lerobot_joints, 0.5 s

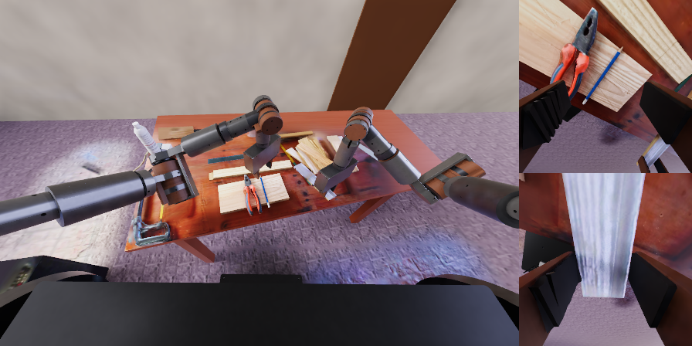R joints -47 63 56 -104 54 124 26, 500 -266 101, -7 -3 -100, 54 -84 -1, 42. L joints -146 -109 147 -64 -38 106 -123, 570 -6 143, 0 0 -100, 73 -68 0, 67. Torso joints 565. Base. Head 0 53. Camera 155 -1 678, 60 1 -80, 1 -100 -1
{"right_j1.pos": -46.8, "right_j2.pos": 63.2, "right_j3.pos": 55.7, "right_j4.pos": -103.8, "right_j5.pos": 54.4, "right_j6.pos": 123.6, "right_j7.pos": 26.3, "right_grip.pos": 59, "left_j1.pos": -145.6, "left_j2.pos": -109.0, "left_j3.pos": 146.7, "left_j4.pos": -63.6, "left_j5.pos": -38.4, "left_j6.pos": 105.9, "left_j7.pos": -123.1, "left_grip.pos": 93, "t1.pos": 565.3, "forward.pos": 0.0, "left.pos": 0.0, "turn_left.pos": 0.0, "pan.pos": 0.0, "tilt.pos": 53.2}

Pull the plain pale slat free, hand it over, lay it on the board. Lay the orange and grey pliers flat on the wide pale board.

{"right_j1.pos": -40.4, "right_j2.pos": 79.8, "right_j3.pos": 44.3, "right_j4.pos": -93.9, "right_j5.pos": 47.3, "right_j6.pos": 118.3, "right_j7.pos": 23.6, "right_grip.pos": 0, "left_j1.pos": -146.2, "left_j2.pos": -108.7, "left_j3.pos": 147.5, "left_j4.pos": -63.2, "left_j5.pos": -39.3, "left_j6.pos": 105.4, "left_j7.pos": -123.3, "left_grip.pos": 93, "t1.pos": 565.3, "forward.pos": 0.0, "left.pos": 0.0, "turn_left.pos": 0.0, "pan.pos": 0.0, "tilt.pos": 53.1}
